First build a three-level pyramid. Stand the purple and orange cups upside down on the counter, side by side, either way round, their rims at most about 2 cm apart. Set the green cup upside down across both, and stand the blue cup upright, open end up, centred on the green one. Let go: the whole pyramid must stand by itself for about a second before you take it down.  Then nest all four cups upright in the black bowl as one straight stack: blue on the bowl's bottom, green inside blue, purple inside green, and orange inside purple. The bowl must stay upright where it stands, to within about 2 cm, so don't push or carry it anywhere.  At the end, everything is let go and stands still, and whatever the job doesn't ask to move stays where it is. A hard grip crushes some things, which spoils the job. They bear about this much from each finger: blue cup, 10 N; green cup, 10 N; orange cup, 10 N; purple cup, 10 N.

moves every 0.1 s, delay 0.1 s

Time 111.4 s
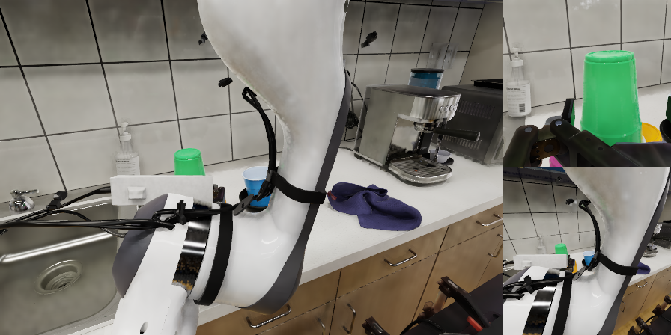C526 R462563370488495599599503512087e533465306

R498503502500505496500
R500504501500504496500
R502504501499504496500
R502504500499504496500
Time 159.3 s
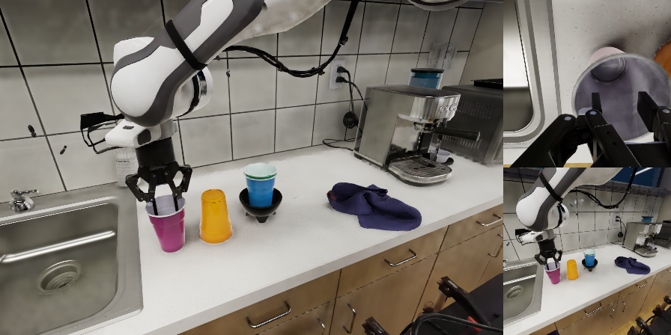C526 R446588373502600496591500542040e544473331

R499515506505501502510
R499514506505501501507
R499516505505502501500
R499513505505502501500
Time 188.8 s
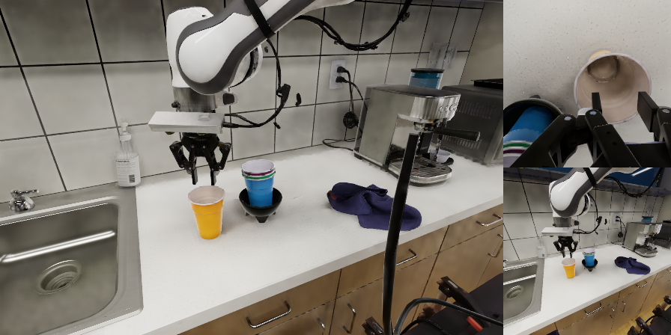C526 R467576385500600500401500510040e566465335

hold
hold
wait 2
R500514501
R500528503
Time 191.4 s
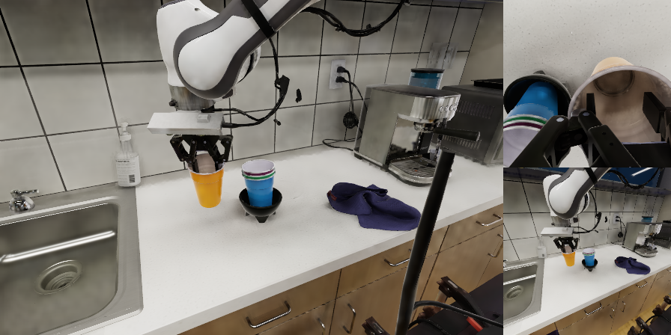C526 R469569390504599516401503510050e564459328

R542439507507501498500
R551449514503500500500
R555469519499498501500
R553484521497498503500
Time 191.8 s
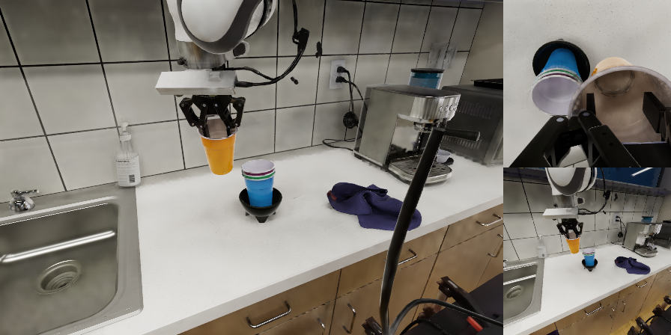C526 R478550395506597524401503513050e568450315

R544495519496497504500
R528501511496497504500
R520505508496496504500
R515506505495496505500
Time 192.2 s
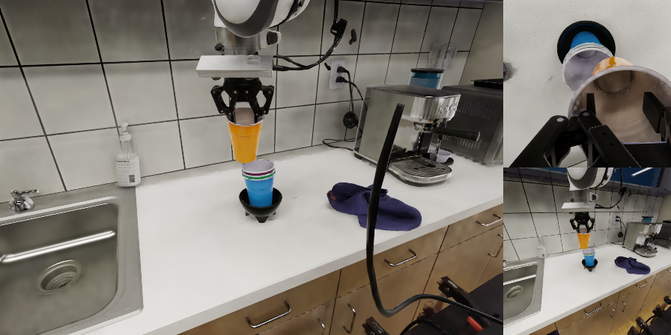C526 R492547402504598520401501514050e573447311

R513506504495496505500
R512506505496496505500
R509505504496497504500
R506505503497497504500
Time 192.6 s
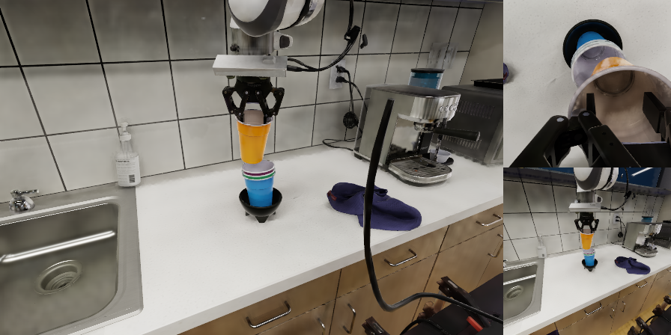C526 R497549405500599516401498513050e575447312

R504504502497497504500e502500501
R503505502497497504500
R504505503497497504500
R503505503498497503500
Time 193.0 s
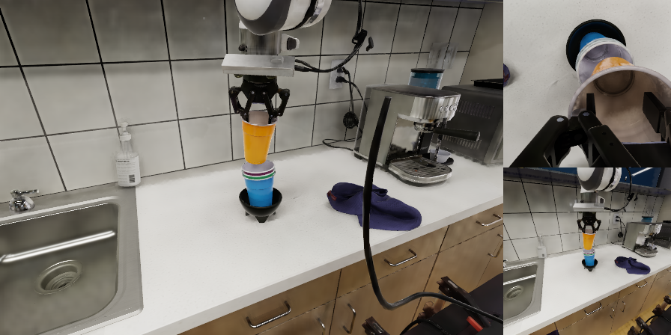C526 R499549406498599513401496513050e576447312

R500504502499497503500
R498503501499497502500
R497503500499497502500
R496503499499497502500
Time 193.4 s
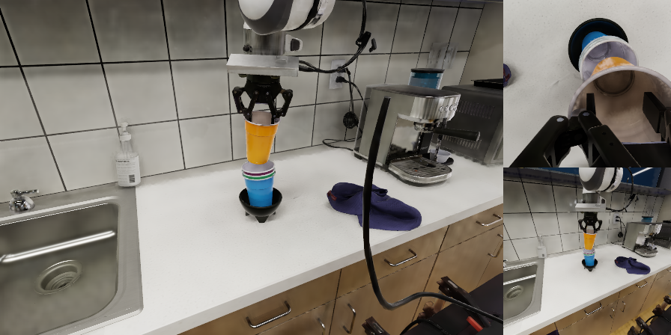C526 R501550407497599512401496512050e576447312

R496503499499497502500
R497503499499497502500
R497503500
R498503500
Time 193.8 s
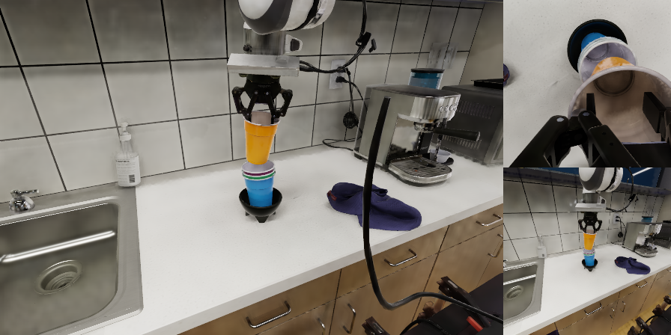C526 R500550406496599511401495511050e576447312

R498503500
R498502500
hold
hold
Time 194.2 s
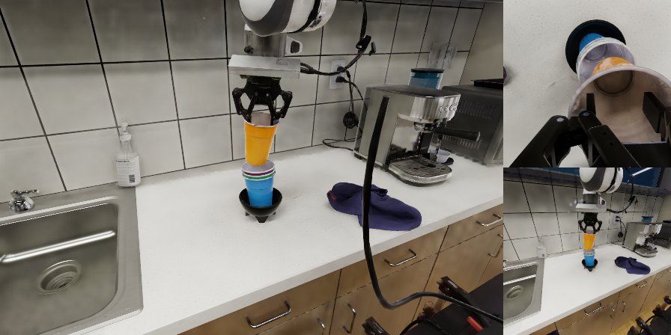C526 R500551406495599511401494510050e577447313

hold
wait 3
R501507500
R501516500500501498500
R501523500499501497500
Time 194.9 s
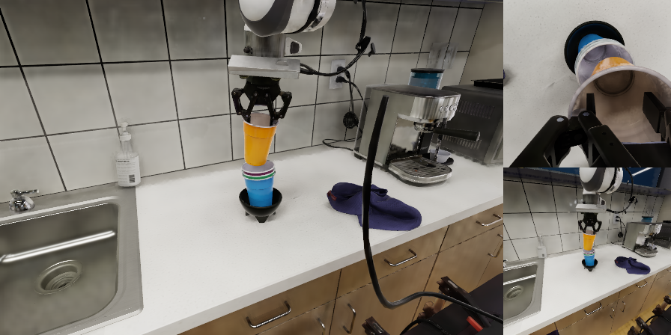C526 R500551406495599510401494509050e577447314

R501529501499501496500
R500531503499501496500
R499531503500502496500
R498526506497502495500
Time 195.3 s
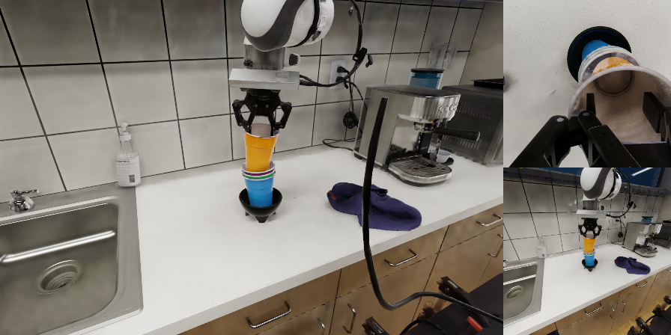C526 R500558405497600508400496509050e577449318

R498520508494502493500
R498516510492502493500
R499515511491502492500
R501522509494502494500
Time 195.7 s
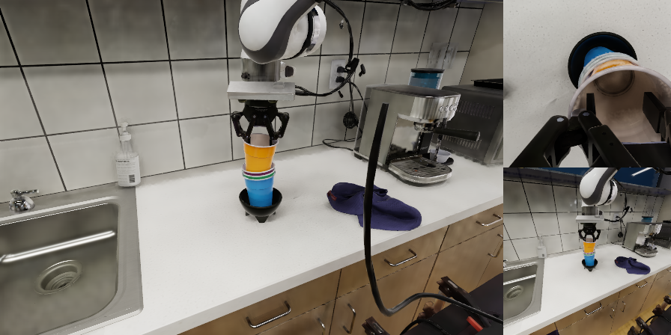C526 R500564406500600502400499508050e577453324

R503530506496502494500
R504533504498502495500
R503531503499502495500
R501527504501502496500
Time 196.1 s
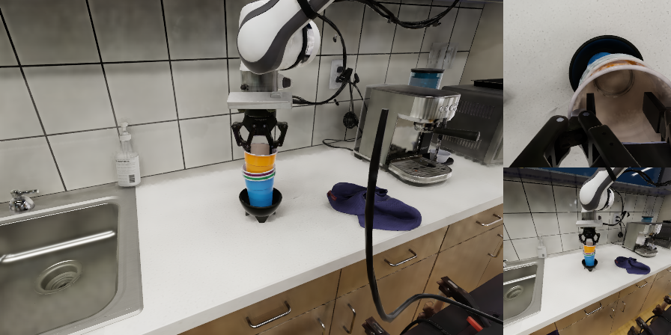C526 R500572406502600497400502508050e576457330

R499524506502502497500
R499520506502502497500
R500518506502502497500
R501517506502502497500
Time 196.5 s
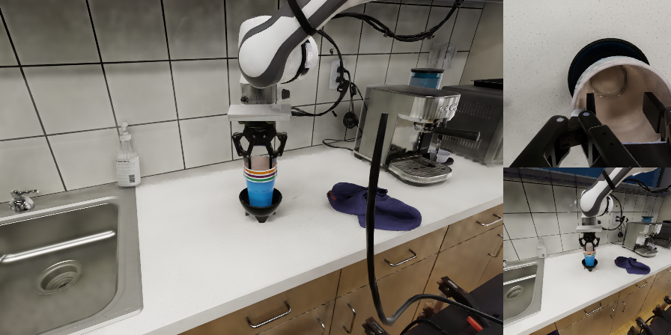C526 R500578406502600496400502508050e576460333

R500516506503502497500
R500513506503502497500
R500509505503502496500
R501507504502502496500
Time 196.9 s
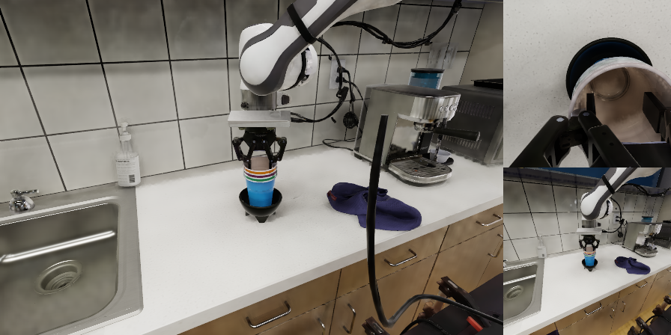C526 R500581407502600496400502508050e575461334

R501506504502502496500
R502506504502502497490
R502506504502502497490
R501505504502502497493
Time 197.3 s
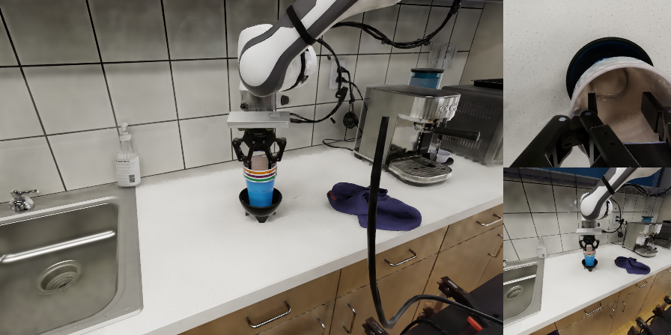C526 R500581407503600497400503509044e575462334

R499503503
R499501502
hold
hold
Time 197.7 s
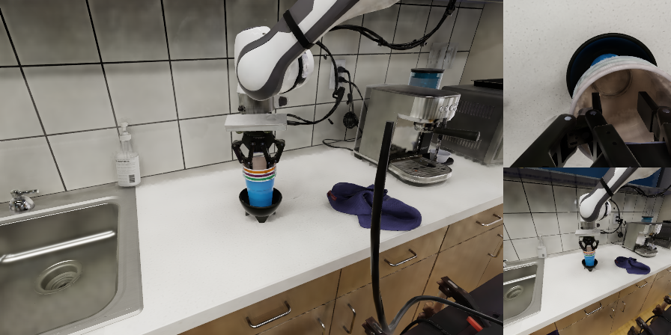C526 R500582408505600498401505510040e574462334

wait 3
R501488499
R501476499
R501463498
R503453496
R510449478
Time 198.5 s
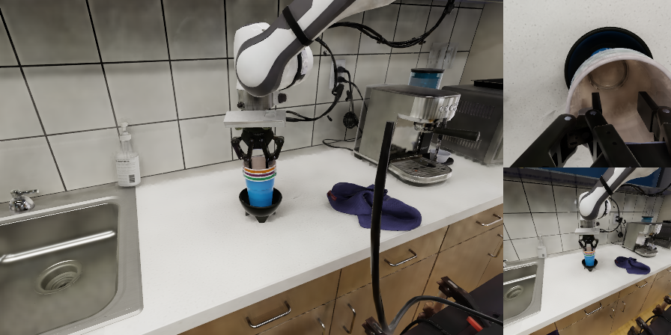C526 R499579409505600500401505511040e574461334

R518450462
R522459455498498499500e505460444
R525469456498498498500e503464446
R524478461499497498500
